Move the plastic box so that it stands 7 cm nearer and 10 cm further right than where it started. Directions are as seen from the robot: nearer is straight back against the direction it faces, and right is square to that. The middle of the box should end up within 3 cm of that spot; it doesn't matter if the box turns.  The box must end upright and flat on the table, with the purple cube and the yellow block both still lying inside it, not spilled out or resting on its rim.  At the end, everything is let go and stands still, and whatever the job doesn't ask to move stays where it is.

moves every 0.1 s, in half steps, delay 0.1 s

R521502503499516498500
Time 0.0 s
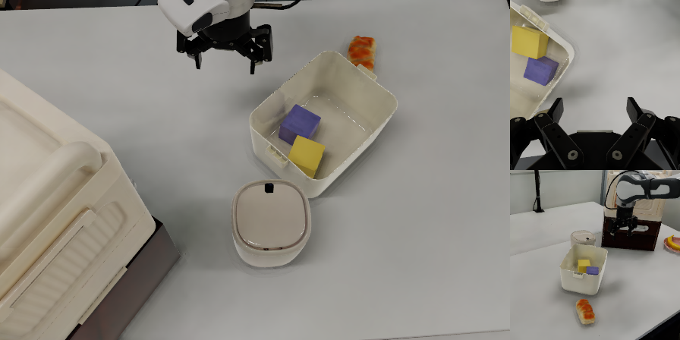C566 R489664368499600503400498509089e479588486

R542506506498532497500
R570512513495544496495
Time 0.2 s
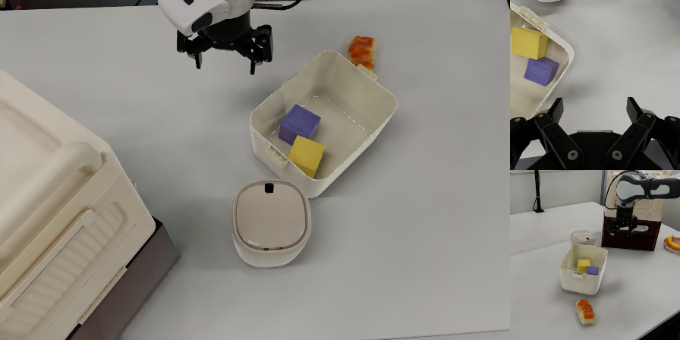C566 R490664368499600503401498513089e479588486

R591518516494550494495
R573514518495538496495
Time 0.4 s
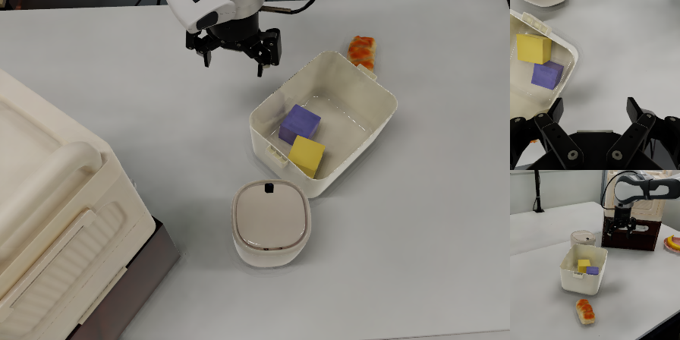C566 R495664368500600502403499523087e480588486

R572518520495538496500
R572518523495542496500
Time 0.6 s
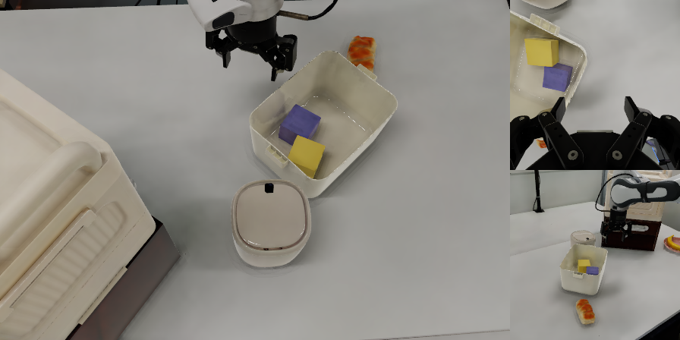C566 R502666369500600501406500534084e481588486

R563516521495538496500
R562520522494536494494
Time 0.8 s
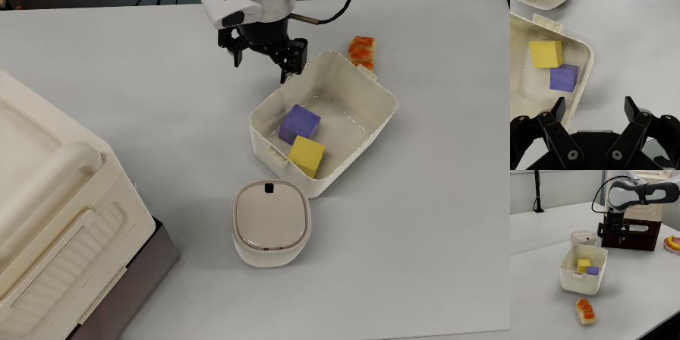C566 R507668370501600501410501544084e482588487

R553522521494534494494
R546524520495532496494
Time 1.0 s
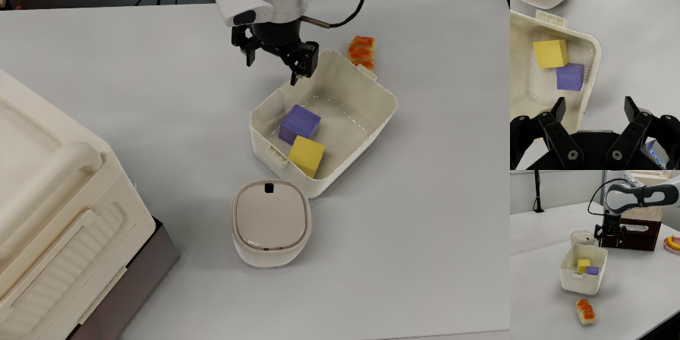C566 R512670370502600499414502550078e483588487

R539522520497528495500
R527512516498520497500
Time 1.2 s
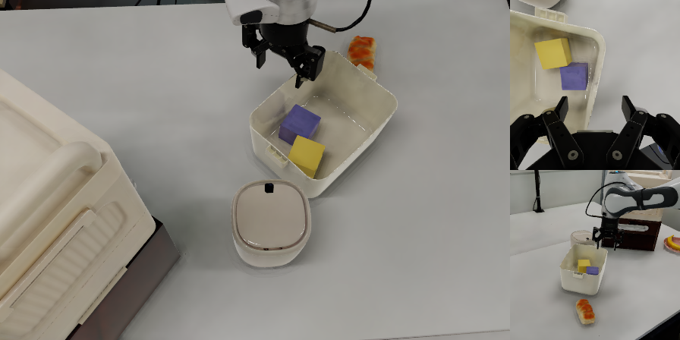C566 R514671371502600499416503555078e483588487

R519512514497518495500
R515510512495520496500
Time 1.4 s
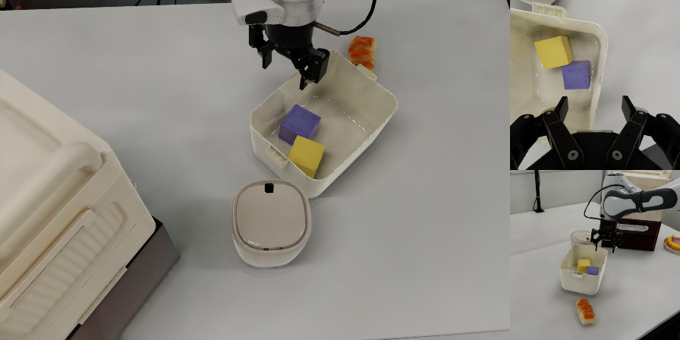C566 R516673372503600499420503559078e483588487

R515512512495520496500
R516514514496520498500
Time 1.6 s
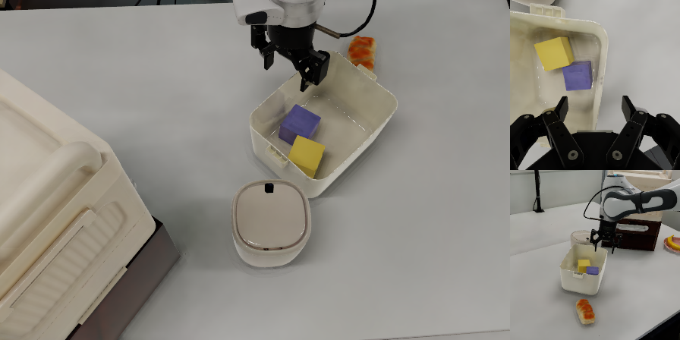C566 R517674371503600498422504562078e483588487

R517514515498518497500
R514512515498518497500
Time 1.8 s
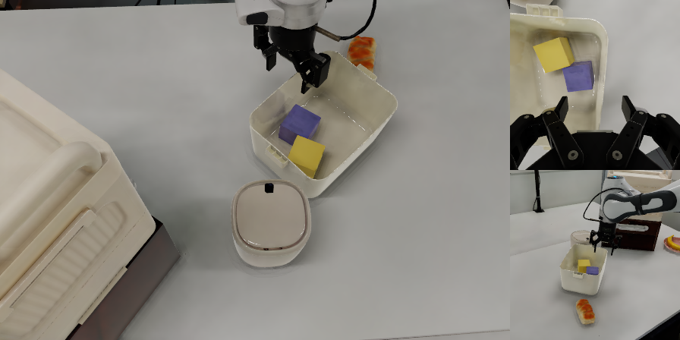C566 R518676372503600497425504566078e483588488

R511510514496516498500
R509504511496512498500
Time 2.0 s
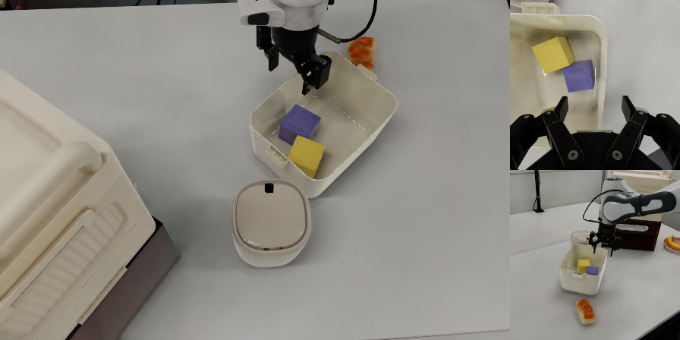C566 R518677372504600497427505568078e484588488

R508500512496508498500
R505496511
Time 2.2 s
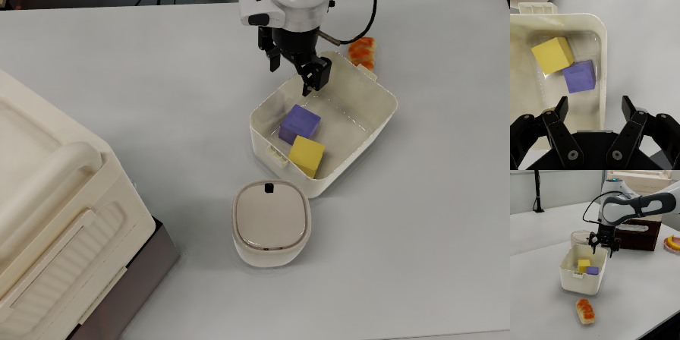C566 R519677372504600497428505570078e484588488

R503496512
R503496512
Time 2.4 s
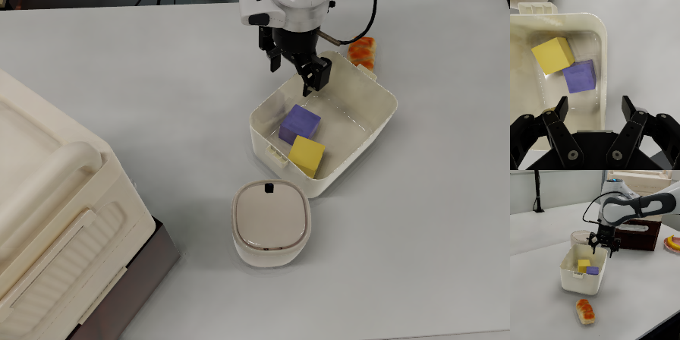C566 R519677372504600496429505570078e484588488

R503496512
R502496511
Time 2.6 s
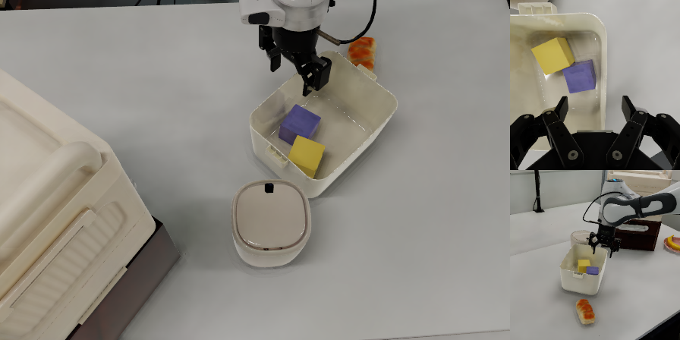C566 R519677372504600496429506570078e484587488

R503496508
R500498504
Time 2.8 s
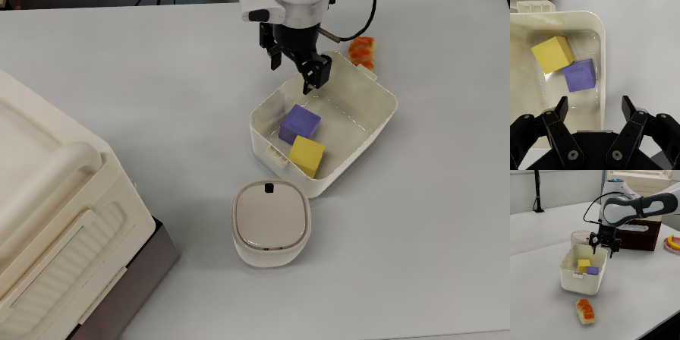C566 R519677373504600495430506571078e483587490

hold
hold
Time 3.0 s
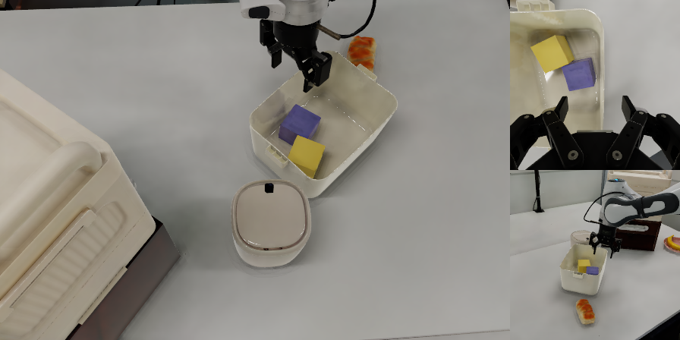C566 R519677374504600495430507571078e483587490

hold
hold
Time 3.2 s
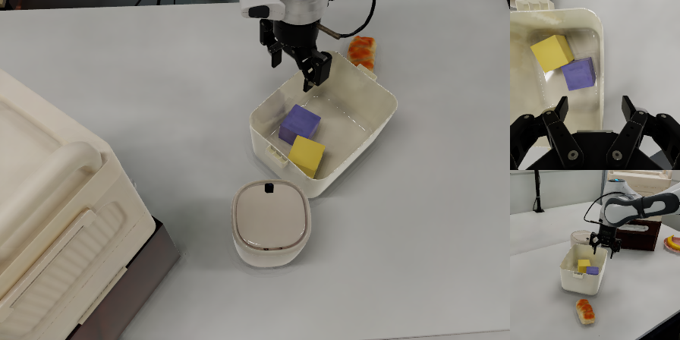C566 R519677374504600495430507571078e483587490

hold
hold
hold
hold
hold
hold
R502500496
R502500496
R502500496
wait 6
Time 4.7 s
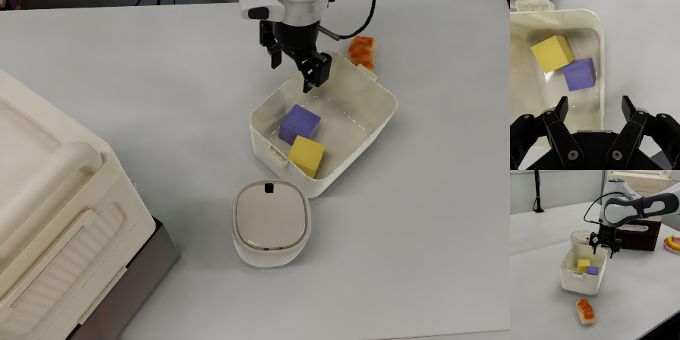C566 R519677373504600495430507571078e483587490

hold
hold
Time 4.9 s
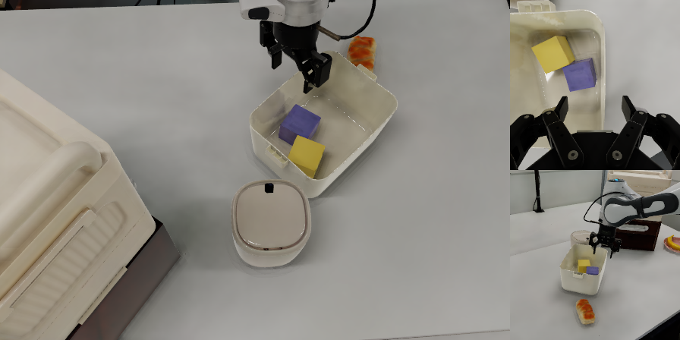C566 R519677373505600495430507571078e483587490

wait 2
R494524509503500501493
R490544514503500501493
R487556517503500501493
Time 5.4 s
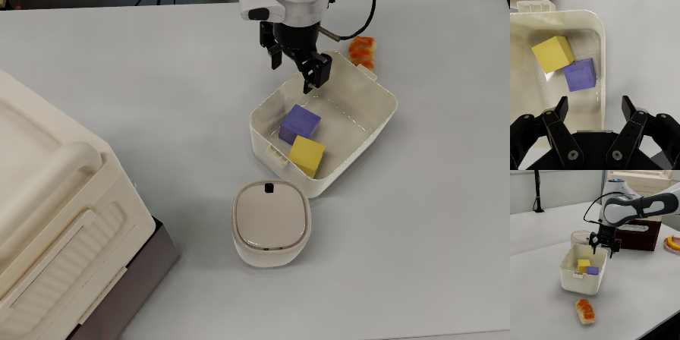C566 R519678373504600496430506571072e483587489

R489548516
R492544514
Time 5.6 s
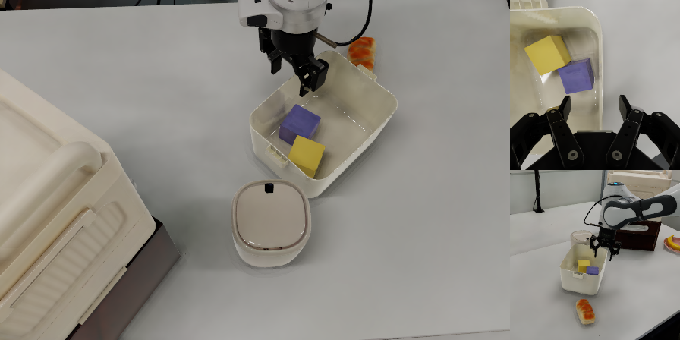C566 R519683374504600497430505572071e484587488

R493538511
R495534510497500499500
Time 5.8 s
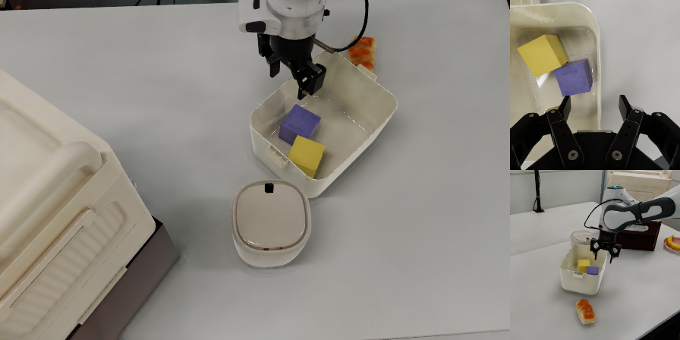C566 R518685374504600497430505572071e484587488

R495532510
R494530509
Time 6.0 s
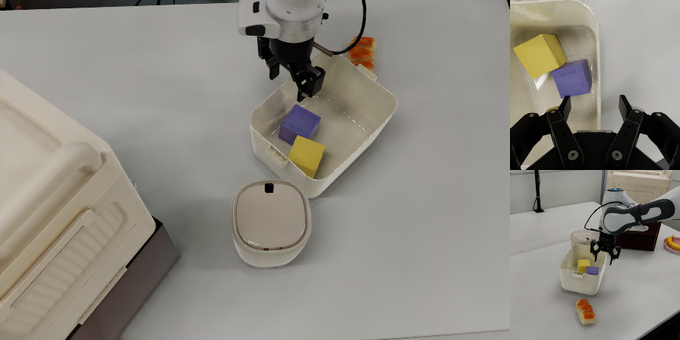C566 R518687375504600497430505572071e484588487

R494526509
R494526509
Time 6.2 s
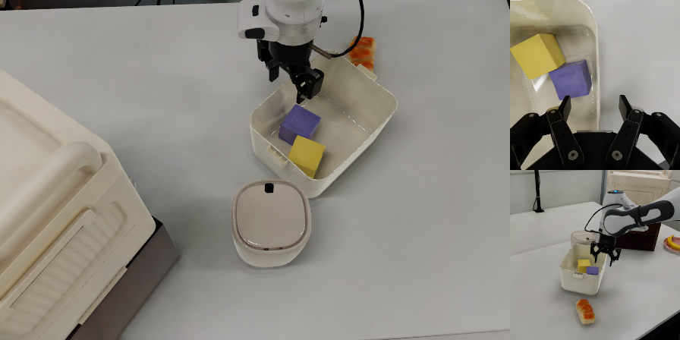C566 R518689375505600497430505572071e484588487

R495526508
R495522508
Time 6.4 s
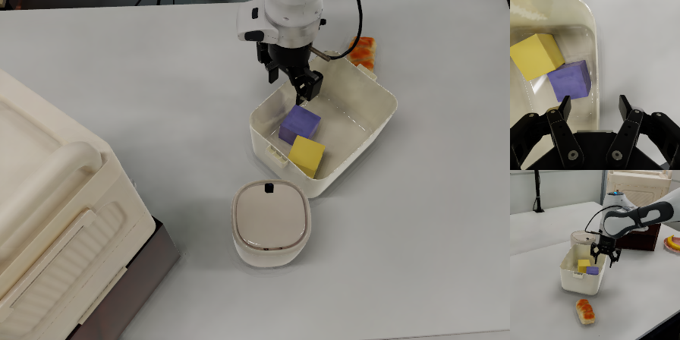C566 R518690375505600497431505572071e484588487

R495516508496500500460
R495510508496500500460
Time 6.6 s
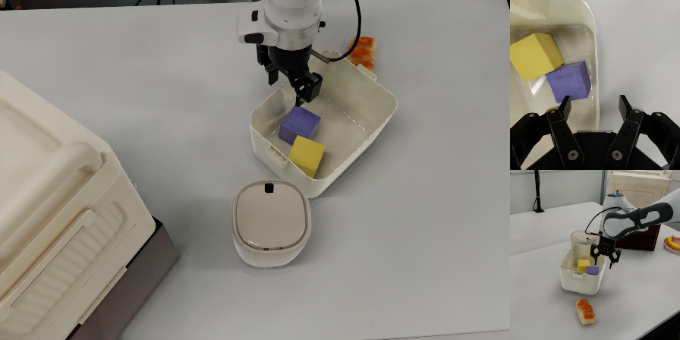C566 R518692375505600497431506572071e484588486

R495506508498500501460
R494504509498500501460
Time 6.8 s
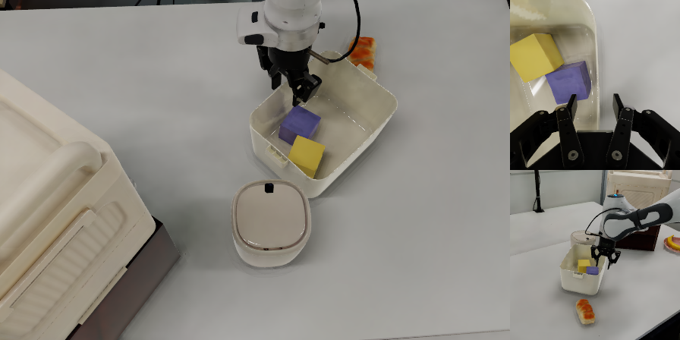C566 R518692375505600497431506572039e484588486

R494504509498500501461
R494502509498500501469
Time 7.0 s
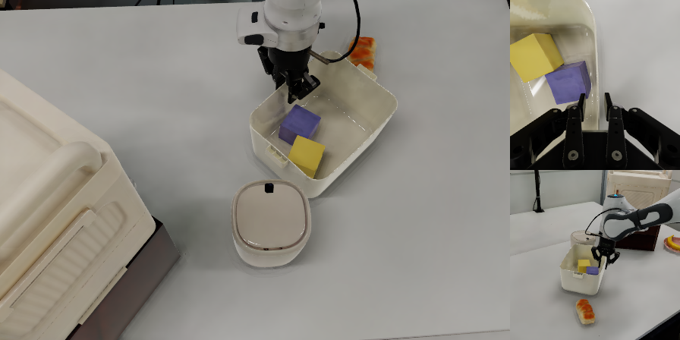C566 R518692375505600497431506572024e484588486

R495500508498500501482
R494496506
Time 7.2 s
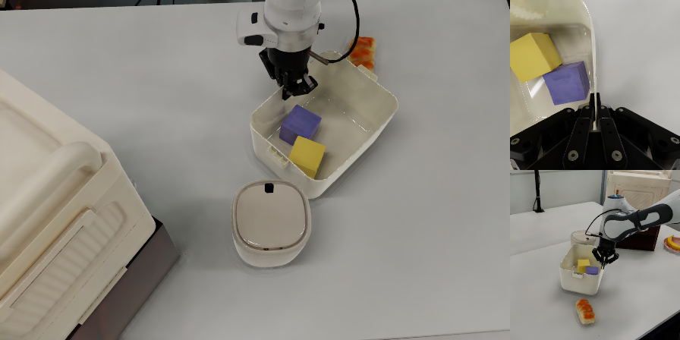C566 R518693375505600496431506572003e484588487

R494496506
R496496505
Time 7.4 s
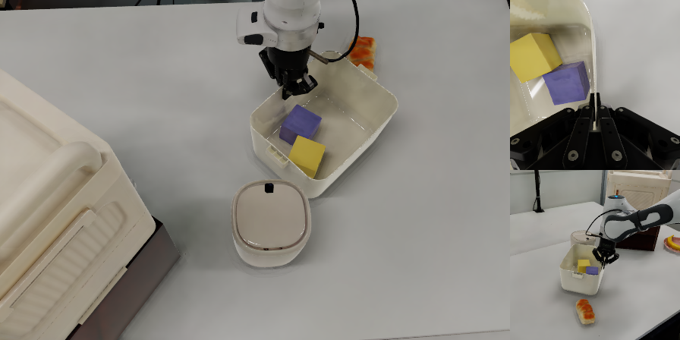C566 R518693375505600496431506572003e484588487

R497496502
R497496499
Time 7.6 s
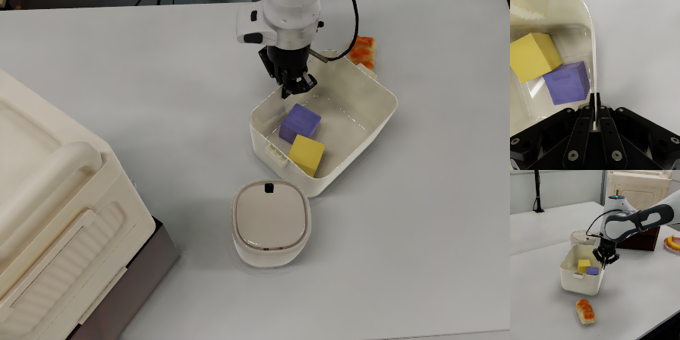C566 R518693376505600496431506572003e484588488

R499498498
R498498497
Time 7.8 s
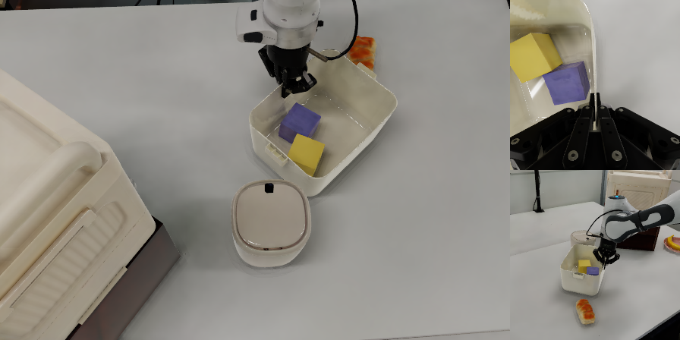C566 R518693376505600496431506572003e483587488

R498498497
R498498497
R498498497
R498498497
R498498497
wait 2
